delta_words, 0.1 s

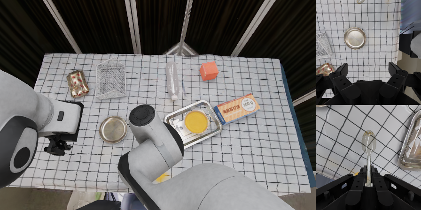R -4 751 92, 10 98 -15, 87 -1 50, 8. L -260 539 121, -1 100 3, -5 3 -100, 85. Camera 857, 1 93 37, 100 -1 0

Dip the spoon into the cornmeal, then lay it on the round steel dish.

R left 6 up 8 ccw 1 tipleft 1 close 8
